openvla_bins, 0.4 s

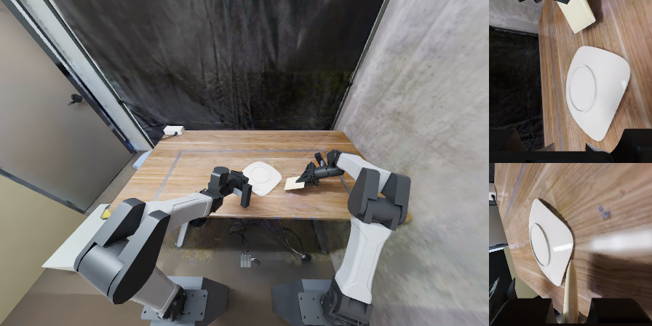R 268 102 691, -71 25 66, 60 70 39, 8. L -22 66 676, 64 -17 75, -13 94 33, 40. Camera 650, -2 -69 -72

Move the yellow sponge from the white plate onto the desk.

128 128 128 128 128 128 29 128 128 128 128 128 128 140
